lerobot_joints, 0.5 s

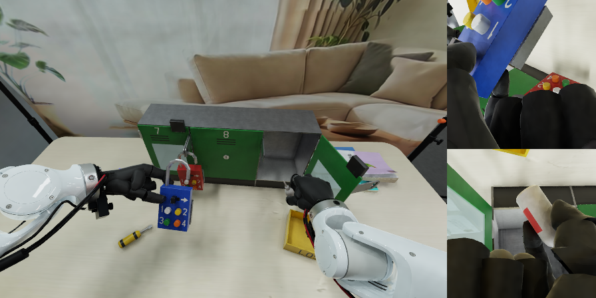R joints -59 -31 20 -109 -7 48 -23, 479 -205 111, 41 53 -74, -82 57 -5, 23, tips -5 -137 189, -4 -166 189, -20 -127 109, -5 -129 101, 11 -124 92. L joints 75 -34 -63 -105 -13 8 -33, 412 127 217, -28 -93 -25, 78 -6 -62, 21, tips -21 121 189, -25 152 183, -34 122 110, -15 126 105, -3 128 97. Camera 161 -12 613, 71 1 -70, 0 -100 -1
{"right_j1.pos": -59.1, "right_j2.pos": -31.4, "right_j3.pos": 19.6, "right_j4.pos": -109.4, "right_j5.pos": -6.8, "right_j6.pos": 48.2, "right_j7.pos": -22.7, "right_grip.pos": 24, "right_thumb_x.pos": -5.1, "right_thumb_y.pos": -137.2, "right_thumb_z.pos": 189.2, "right_index_x.pos": -3.8, "right_index_y.pos": -166.1, "right_index_z.pos": 188.6, "right_middle_x.pos": -19.8, "right_middle_y.pos": -126.9, "right_middle_z.pos": 109.2, "right_ring_x.pos": -4.9, "right_ring_y.pos": -128.9, "right_ring_z.pos": 101.0, "right_little_x.pos": 11.0, "right_little_y.pos": -124.3, "right_little_z.pos": 92.3, "left_j1.pos": 74.8, "left_j2.pos": -34.4, "left_j3.pos": -62.8, "left_j4.pos": -105.4, "left_j5.pos": -12.6, "left_j6.pos": 7.8, "left_j7.pos": -33.1, "left_grip.pos": 22, "left_thumb_x.pos": -21.1, "left_thumb_y.pos": 121.1, "left_thumb_z.pos": 188.7, "left_index_x.pos": -24.6, "left_index_y.pos": 152.2, "left_index_z.pos": 183.0, "left_middle_x.pos": -33.5, "left_middle_y.pos": 122.3, "left_middle_z.pos": 109.9, "left_ring_x.pos": -14.7, "left_ring_y.pos": 126.0, "left_ring_z.pos": 104.5, "left_little_x.pos": -2.8, "left_little_y.pos": 128.1, "left_little_z.pos": 97.1}

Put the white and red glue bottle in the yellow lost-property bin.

{"right_j1.pos": -45.3, "right_j2.pos": -24.4, "right_j3.pos": 5.7, "right_j4.pos": -116.4, "right_j5.pos": -25.1, "right_j6.pos": 48.0, "right_j7.pos": 2.6, "right_grip.pos": 0, "right_thumb_x.pos": -5.1, "right_thumb_y.pos": -136.9, "right_thumb_z.pos": 189.6, "right_index_x.pos": -4.0, "right_index_y.pos": -166.5, "right_index_z.pos": 188.8, "right_middle_x.pos": -19.8, "right_middle_y.pos": -126.9, "right_middle_z.pos": 109.2, "right_ring_x.pos": -4.9, "right_ring_y.pos": -128.9, "right_ring_z.pos": 101.0, "right_little_x.pos": 11.0, "right_little_y.pos": -124.3, "right_little_z.pos": 92.2, "left_j1.pos": 74.8, "left_j2.pos": -34.4, "left_j3.pos": -62.8, "left_j4.pos": -105.4, "left_j5.pos": -12.6, "left_j6.pos": 7.8, "left_j7.pos": -33.1, "left_grip.pos": 0, "left_thumb_x.pos": -21.4, "left_thumb_y.pos": 121.2, "left_thumb_z.pos": 188.7, "left_index_x.pos": -24.7, "left_index_y.pos": 152.4, "left_index_z.pos": 183.1, "left_middle_x.pos": -33.6, "left_middle_y.pos": 122.3, "left_middle_z.pos": 109.8, "left_ring_x.pos": -14.8, "left_ring_y.pos": 126.0, "left_ring_z.pos": 104.5, "left_little_x.pos": -2.8, "left_little_y.pos": 128.1, "left_little_z.pos": 97.1}
